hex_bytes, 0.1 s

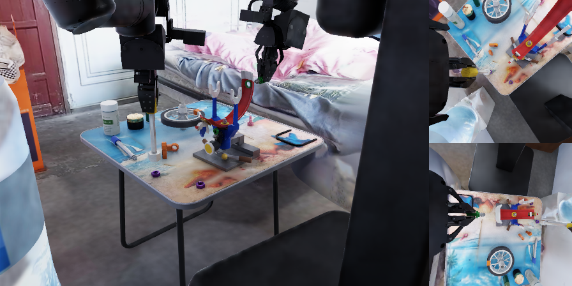R 142 263 1061, -18 97 -18, -69 0 72, 7. L -150 274 845, 0 100 0, -2 0 -100, 24. Camera 461, 0 40 92, 100 0 0

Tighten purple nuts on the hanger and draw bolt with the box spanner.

800800800800800800FFF802801823800800800FFF
